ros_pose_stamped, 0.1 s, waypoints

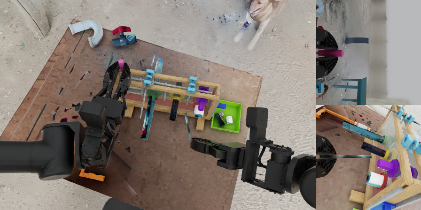R 374 -20 110, 15 73 -66, 48 -64 -60, 5. L 464 240 222, 99 17 -1, 17 -99 0, 13. Camera 151 5 845, 37 15 -92, 37 -93 0
right_pose: {position: {x: 0.3740, y: -0.0195, z: 0.1099}, orientation: {x: -0.890, y: -0.199, z: -0.169, w: 0.374}}
right_gripper: {position: 0.0050}
left_pose: {position: {x: 0.4640, y: 0.2396, z: 0.2215}, orientation: {x: -0.709, y: -0.059, z: -0.700, w: 0.060}}
left_gripper: {position: 0.0131}

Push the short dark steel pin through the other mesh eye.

right_pose: {position: {x: 0.3702, y: -0.0102, z: 0.1499}, orientation: {x: -0.871, y: -0.065, z: -0.155, w: 0.461}}
right_gripper: {position: 0.0000}
left_pose: {position: {x: 0.4641, y: 0.2401, z: 0.2216}, orientation: {x: -0.709, y: -0.060, z: -0.701, w: 0.060}}
left_gripper: {position: 0.0000}
